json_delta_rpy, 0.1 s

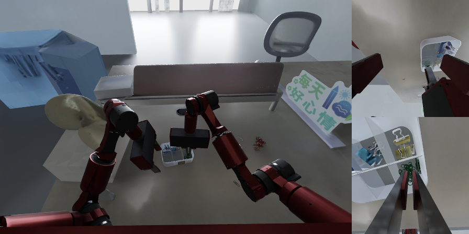R 525 -60 50, 0 0 -100, -8 -100 0, 7. L 448 71 127, 0 -34 -94, 100 0 0, 92. Base. Head 0 45. Camera 92 -5 717, 71 0 -71, -1 -100 -1

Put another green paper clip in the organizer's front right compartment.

{"right": {"position": {"x": 0.1, "y": 0.0, "z": -0.6}, "grip": 0.02}, "left": {"grip": 0.99}}
